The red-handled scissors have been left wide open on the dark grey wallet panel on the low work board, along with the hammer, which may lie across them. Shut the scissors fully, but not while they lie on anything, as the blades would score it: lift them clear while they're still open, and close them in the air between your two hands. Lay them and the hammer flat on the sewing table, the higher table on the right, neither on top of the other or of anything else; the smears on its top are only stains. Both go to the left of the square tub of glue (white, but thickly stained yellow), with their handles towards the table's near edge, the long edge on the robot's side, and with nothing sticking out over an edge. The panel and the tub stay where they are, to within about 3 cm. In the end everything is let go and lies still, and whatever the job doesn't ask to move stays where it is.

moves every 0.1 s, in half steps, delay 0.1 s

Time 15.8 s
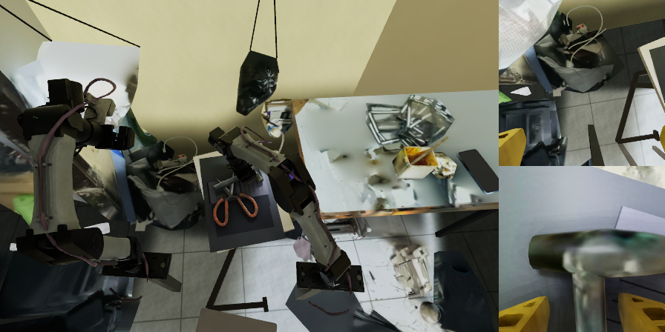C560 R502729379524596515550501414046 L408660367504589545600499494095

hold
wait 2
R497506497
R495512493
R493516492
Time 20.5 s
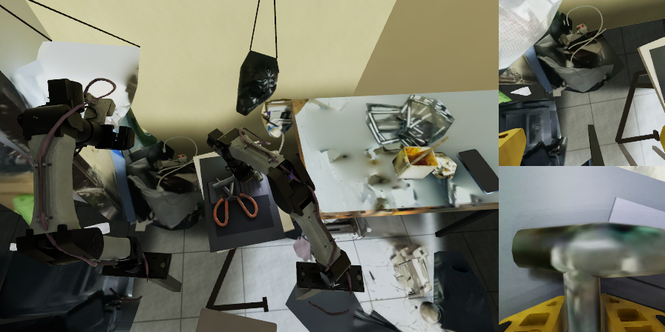C560 R501728377524596514551500414021 L408660367504589545600499494095

R500416485
R504428490
R505436496
R503438501506502504490
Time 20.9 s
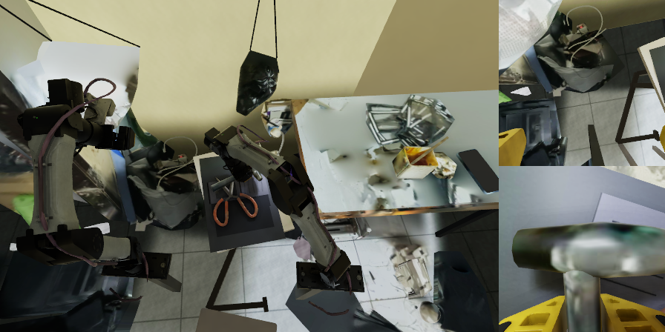C560 R500725374526596512551497414021 L408660367504589545600499494095

R502440504507502506490
R500440506509502505490
R500444506507502506490
R500444506507502506490
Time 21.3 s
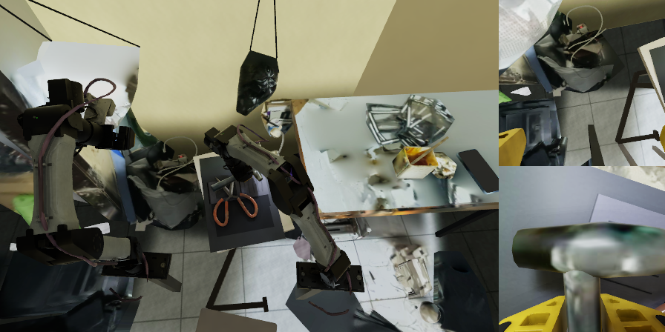C560 R500724374526596511551496414021 L408660367504589545600499494095

R500444506509502505490
R502448506509502505490
R502448504506500504490
R502448504506500504490
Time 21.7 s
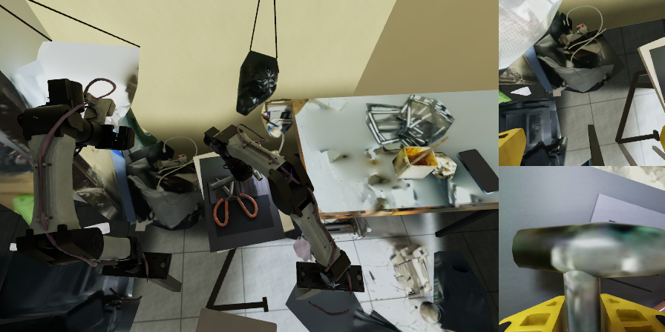C560 R500724374526596512551497414021 L408660367504589545600499494095

R502448506506500504490
R502450506507500506490
R502450506509500505490
R502450506509500505490
R502450506508500503490
R502450506508500503490
R502450506509500505490
R502450506509500505490
R502450506509500505490
R502450506509500505490
R502450506509500505490
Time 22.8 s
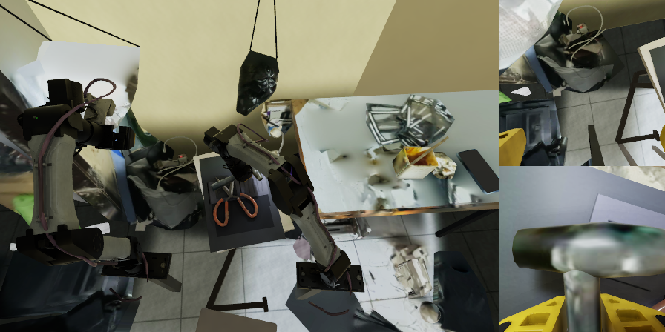C560 R500723374526596512551497414021 L408660367504589545600499494095

R502454506506500504490
R503466503
R503484503
R503496503
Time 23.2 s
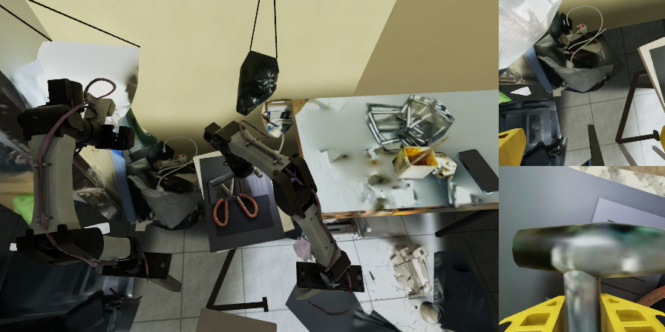C560 R500718374523596514551501414021 L408660367504589545600499494095

R503498503
R502498504
R502498504
R509484496502494499490
R519472488502488499490
R544442471502470499490
